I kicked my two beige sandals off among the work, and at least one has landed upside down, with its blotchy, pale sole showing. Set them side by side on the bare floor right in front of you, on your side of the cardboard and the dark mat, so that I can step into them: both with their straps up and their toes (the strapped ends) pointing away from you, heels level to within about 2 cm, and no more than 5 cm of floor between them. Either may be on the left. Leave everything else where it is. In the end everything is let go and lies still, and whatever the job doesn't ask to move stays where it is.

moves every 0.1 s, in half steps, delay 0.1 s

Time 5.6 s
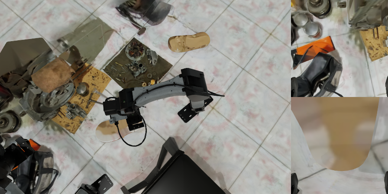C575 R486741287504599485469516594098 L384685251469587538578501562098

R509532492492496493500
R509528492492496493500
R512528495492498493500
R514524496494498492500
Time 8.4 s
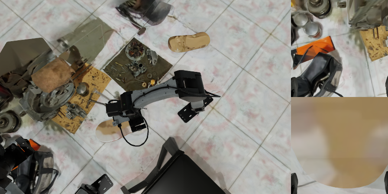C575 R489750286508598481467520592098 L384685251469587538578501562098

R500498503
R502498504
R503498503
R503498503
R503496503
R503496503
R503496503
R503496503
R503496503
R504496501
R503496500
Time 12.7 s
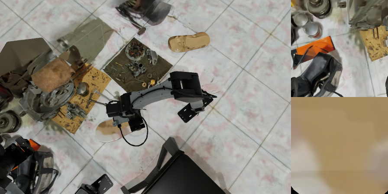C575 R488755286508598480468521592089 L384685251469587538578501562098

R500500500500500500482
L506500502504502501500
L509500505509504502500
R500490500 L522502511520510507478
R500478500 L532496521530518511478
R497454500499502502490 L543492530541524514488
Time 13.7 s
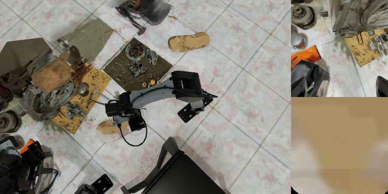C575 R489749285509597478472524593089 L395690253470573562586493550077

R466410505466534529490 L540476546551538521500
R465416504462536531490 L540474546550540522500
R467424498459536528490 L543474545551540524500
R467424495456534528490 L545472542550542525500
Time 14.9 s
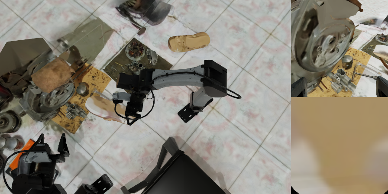C575 R481726286467568435505570571089 L414693266501518598600503498077

R466392481452508540490 L561468524543546530500
R472394481456506538490 L564466521542546531500
R475394480457502540490 L562468520540544533500
R476394482461500538490 L559472517540542533500
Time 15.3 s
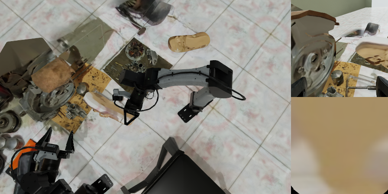C575 R479718283458550424504584554089 L422693270521503598597516479077

R478394483464498538490 L559476515539542534500
R482400487470496537490 L558476513538540533500
R485406490477494535490 L554474508536536532500
R488414492482494535490 L547474504533530529500
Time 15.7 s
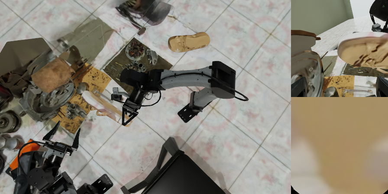C575 R477711280455535418501592539089 L429693275539493592588530464077

R491422495487494533490 L540478500527524527500
R494430495491494532490 L537480498524522524500
R497432495494494532490 L534486498520520520500
R498434496494496532490 L530492500517518517500
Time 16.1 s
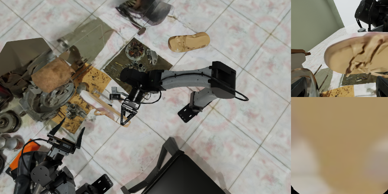C575 R476708279455528415498595533089 L433692276550489586581542459077

R498438499496496531490 L523494499514514515500
R498440499496496531490 L520496499512512513500
R497438497498496530490 L521496500512512513500
R498442499499496531490 L518498500509510511500
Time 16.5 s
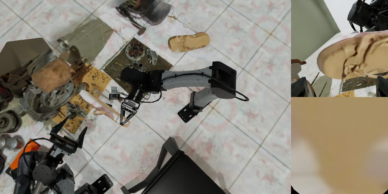C575 R476706279455525414497596529089 L435692277555487582576548457077

R500446500500496530490 L513498498506508508500
R500450500502496528490 L507498498503504505500
R502452501502498528490 L507498498
R502452501502498528490 L506500500
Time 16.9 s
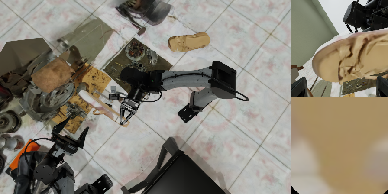C575 R476705278455524414497596528089 L436692276557487581574551456077

R502452501503498530490 L503500500
R500450500503498530490 L503500500
R499450502503498530490 L503500500
R500450500503498530490 L503498500
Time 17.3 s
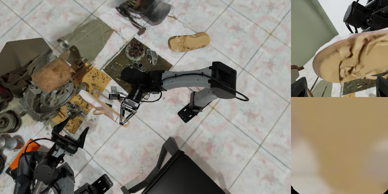C575 R476705278455523414497596528089 L437692276557487581574552456077

R502452501503498530490 L503498500
R502452501505496528490 L503498500
R502452501505496528490
R502450501505496528490
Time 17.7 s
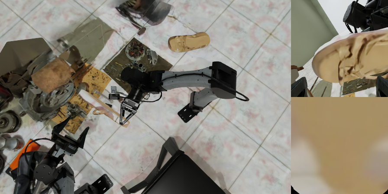C575 R476705278455523414497596528089 L437692276558487581574552456077

R499450502505498531490
R500500500500500500490 L500500500
hold
hold
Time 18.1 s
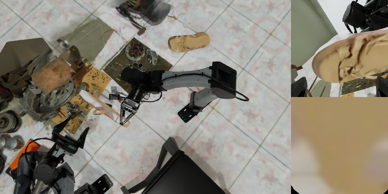C575 R476707278455524414501596527089 L437692276558487580573551455077

R497490500502500507490
R496482502502500513490
R494480500502500515490
R494480500502500515490
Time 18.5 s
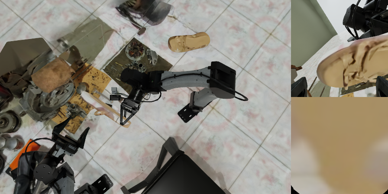C575 R477708278456525414504596526089 L437692276558487580573551455077

R493466502504498522490
R492440503508498539490
R492426503509496548490
R493428502509496548490
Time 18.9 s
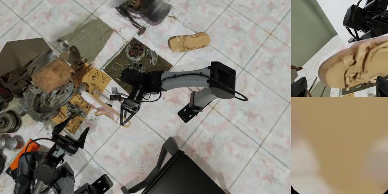C575 R477708278456525414503596526089 L437692276558487580573552455077

R493432502507496543490
R495440503507496538490
R496444502505496534490
R496446502506498532490
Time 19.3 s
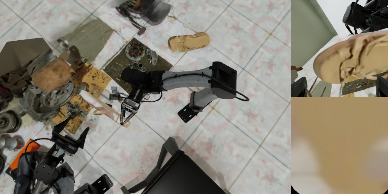C575 R476706278455523414498596527089 L437692276558487580573552456077

R496446502505498531490
R496446502505498531490
R496448502505498531490
R496448502505498531490
R497448503506498529490
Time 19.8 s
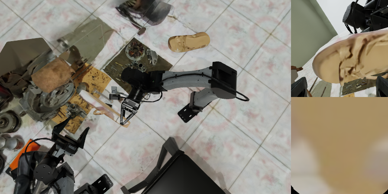C575 R476706278455523414497596527089 L437692276558487580573552456077

R497450503505498528490
R497450503505498528490
R497450503505498528490
R497450503505498528490
R497450503505498528490
R497452503505498528490
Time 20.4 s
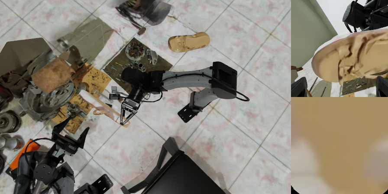C575 R476704278454522414494596528089 L437692276558487580573552455077

R496462502504498522490
R494478500504498514490
R497490500502498507490
R496494502
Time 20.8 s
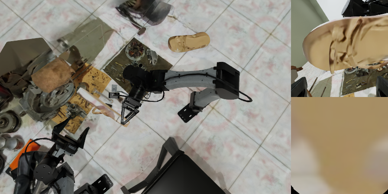C575 R476700278454520414485594529089 L437692276558487580573552455077

R496496502
R496498502
R496498502
R496498502
R496498502
R496498502
R496498502
R496498502
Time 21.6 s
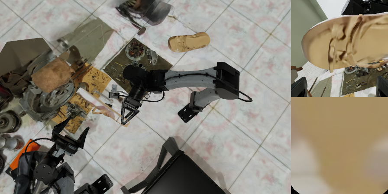C575 R476699278454519413484594529089 L437692276558487580573552455077

hold
R497504500
R497506500
R499506502
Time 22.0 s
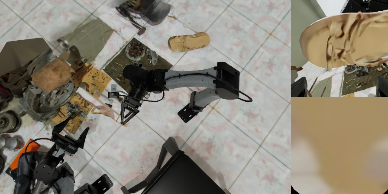C575 R476698278454519413483594530089 L437692276558487580573552455077

R499506502 L506500508
R497506500 L512496516501502498500
R497506500 L524492537503504500500
R497506500 L527488551506502500500
R499506502 L518490543
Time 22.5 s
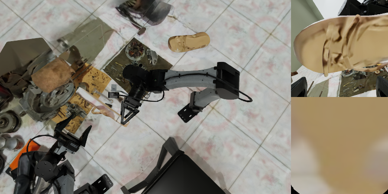C575 R476698278454519413483594530089 L441691280563487577571551451077

R499506502 L515492540506496500500
R499506502 L512492537506494500500
R497506500 L517490539504496501500
R497506500 L512492532504494501500
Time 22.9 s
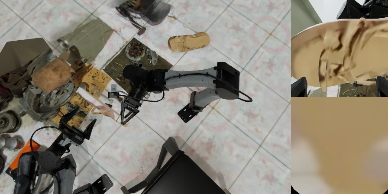C575 R476698278454519413483594530089 L445690286564485576570551451077

R499506502 L507494528504494501500
R499506502 L506498524503494503500
R497506500 L506498521502494501500
R498506499 L507496519503494503500
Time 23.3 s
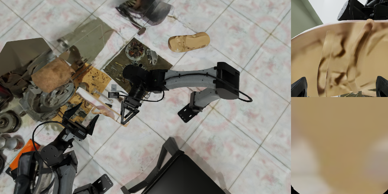C575 R476698278454519413483594530089 L447689289563485576571552451077

R500506500 L504496517
R499506502 L504498517
R499506502 L504498517
R498506499 L504500511
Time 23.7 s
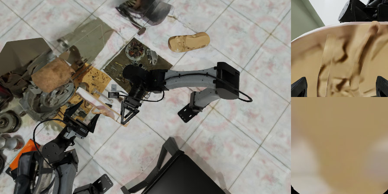C575 R476698278454519413483594530089 L448688291563485576571552452077

R497506500 L501502508
R499506502 L498502506502496501460
R499506502 L499500504502498501460
R497506500 L499500504502498501462
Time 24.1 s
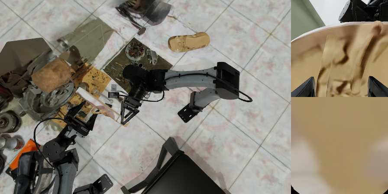C575 R476698278454519413483594529089 L448688292562485577571552452045

R497506500 L500500503502498501476
R497506500 L500500503502498501476
R497506500 L500502503502498501476
R497506500
R497506500
R499504502
R499504502
R499506502
R497504500
R499504502
R499504502
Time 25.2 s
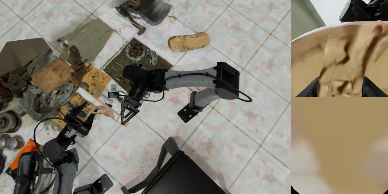C575 R476699278454519413483594529089 L448689292562485577571552452045

R499504502
R497504500
R497504500
R496504502
R496504502
R496504502500502497514
R496504502500502497511
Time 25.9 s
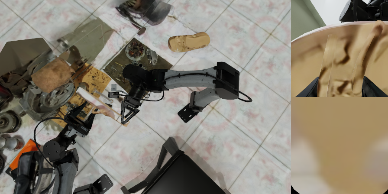C575 R476699278454519413483594529089 L448689292562485577571552453045

R496504502500502497509
R499506502 L497498497
R499506502 L497498497
R499506502 L497498497
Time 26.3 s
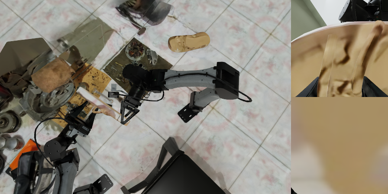C575 R476698278454518413482594529098 L449689293562485577571553454045

R499506502 L497498497
R499506502 L497498497
R503504508 L498498496
R508502518
R522496541503504497500
R538494563504506498500
R537496549 L501498496
R550498546508504499500 L501500496497502497490
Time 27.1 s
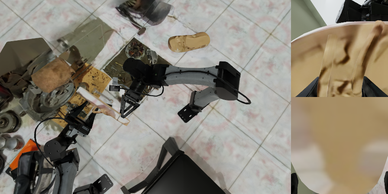C575 R477697288449520417483593533098 L449689293562485577571553454045

R556498549513508501500 L502500494494500498490
R555498546513508501500 L501502493494500498490
R560500553519514503500 L502504489489498498490
R563506553526516504500 L505506486484496497490
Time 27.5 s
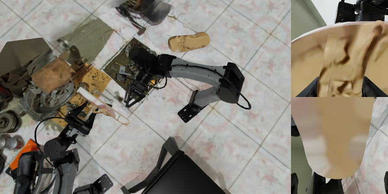C575 R482695297443524422481589541098 L449690292562487578571551452045

R557510542523514501500 L503508487484496497490
R557512547527518500500 L504514490481494497490
R557516553530518500500 L502524491476492497490
R553516546527516497500 L505522491477494499490
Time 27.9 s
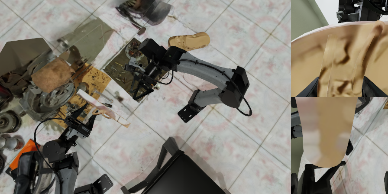C575 R488695307433530432481581555098 L449691290559492581574545450045

R556516549529516494500 L508518488476494500490
R560518550532516494500 L508518488476494500490
R557518542528514493500 L505512491480496501490
R561520546529514491500 L505506491480496504490
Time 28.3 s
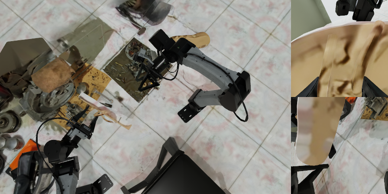C575 R494695319425539446486570570098 L449695288555503583576538448045

R564522546532512488500 L508504491480498504490
R561520540528510487500 L509500489483498504490
R564524543529510485500 L512502486482500505490
R566528543529508483500 L510504485481498507490
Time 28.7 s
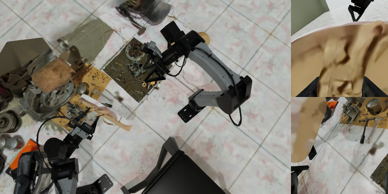C575 R500695328422548460493556582098 L449698287553513584578532446045

R563528540526508483500 L510502485482500508490
R563528540526506480500 L510502485481500510490
R565532541524504479500 L512506484478500510490
R564532543523504477500 L512506484478500510490
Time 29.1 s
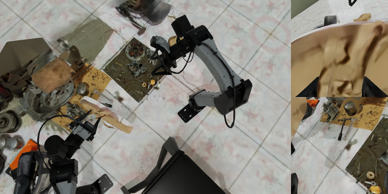C575 R508697339421557476501539592098 L450701286550526583578528444045

R566536543520504475500 L512508481478502510490
R568536541521502473500 L510510480477502511490
R569536540519502472500 L512510481477504514490
R569536540518500471500 L513512479475504516490
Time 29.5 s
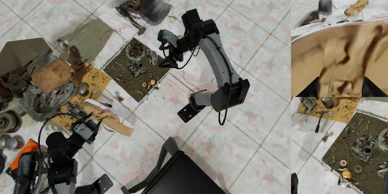C575 R517700351426566491508522597098 L450704283547540579578524442045

R569538540516498469500 L512518481473506516490
R571540541515498468500 L512524481470504516490
R573542541513496467500 L510526480470506516490
R575544539511496467500 L511524478471506517490
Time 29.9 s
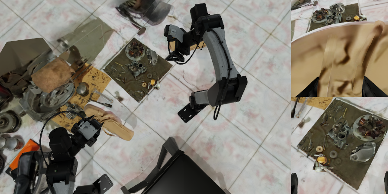C575 R526704361434575502511507599098 L451708281543556571576521438045

R573544541511496467500 L510522480473508519490
R555536522505496473500 L510512485481508513490
R555536522504494471500 L508512485481508513490
R561536527502494470500 L509514484481508513490
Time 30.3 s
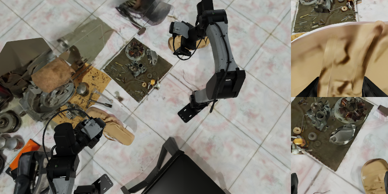C575 R535708370444582509510496599098 L451713278539568562573518434045

R570542538502494467500 L512516484478510516490
R558540525498496472500 L512510486484510512490
R560540523498494472500 L512512486482510514490
R562540523497492470500 L510514485482510514490
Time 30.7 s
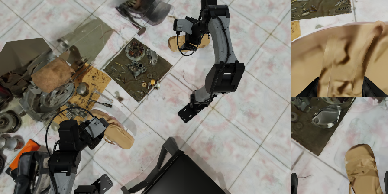C575 R543712378455588514507488599098 L452716276534578553570516431045

R573544532497492468500 L512516486478512516490
R559542520493492472500 L509512487482510511490
R561544516490492472500 L509512487481510513490
R565542517488490471500 L509514484481510513490
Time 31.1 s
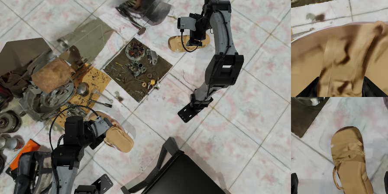C575 R552717387466593516502484599098 L452720274529586543566514427045

R574546525488490468500 L512516484480512514490
R562544514487492472500 L509514487482512511490
R560546510486490474500 L509512487484512512490
R563546510483488474500 L509512487484512512490
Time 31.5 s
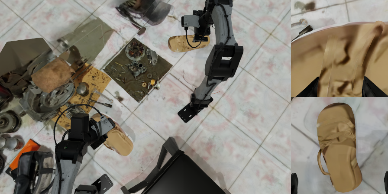C575 R560722394477596515496483598098 L452723273523591533562512423045

R574548519481486473500 L510514485482512511490
R561546509481490476500 L509512487485510508490
R560548505479488476500 L508514485484510510490
R561546503476488476500 L510514485482512511490
